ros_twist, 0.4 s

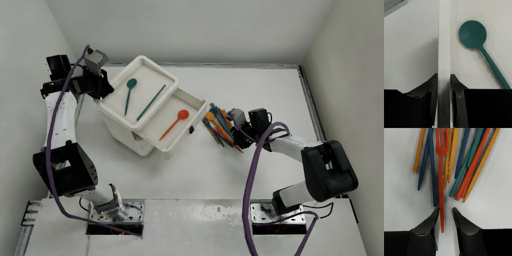R 291 -172 49, 46 43 -78, 71 -70 3, 15. L 392 333 266, 71 -48 -52, -55 -83 2, 16. Camera -182 37 964, 50 -1 -87, 0 -100 2

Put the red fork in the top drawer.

right_twist: {linear: {x: -0.009, y: 0.002, z: -0.027}, angular: {x: -0.03, y: 0.08, z: -0.03}}
right_gripper: {position: 0.015}
left_twist: {linear: {x: 0.000, y: 0.000, z: 0.000}, angular: {x: 0.00, y: 0.00, z: 0.00}}
left_gripper: {position: 0.000}
